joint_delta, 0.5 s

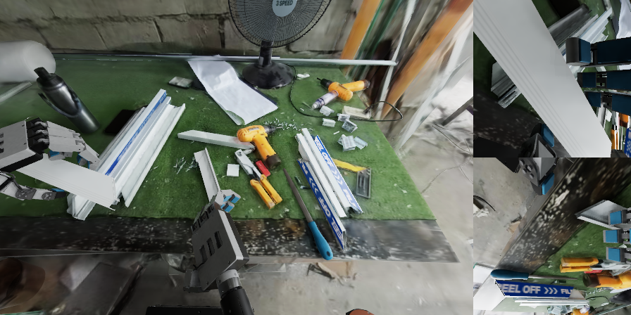R joints 141 -93 5 110 -19 -87 -148, 392 -168 41, 12 -56 -82, -99 0 -14, 110, tips -101 -44 146, -147 -179 139, -112 -187 140, -87 -210 136. L joints -125 -63 -86 93 -92 -56 -131, 523 259 169, 8 -7 -99, 92 -39 10, 37, tips -103 50 143, -111 134 142, -73 132 134, -27 109 93. Camera 290 -193 582, 59 3 -81, 2 -100 -2

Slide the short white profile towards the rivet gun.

R497496496508498485496499t500500500i500500500m500500500r500500500 L500500500500500500500494t499500500i500500500m500501500r500500501
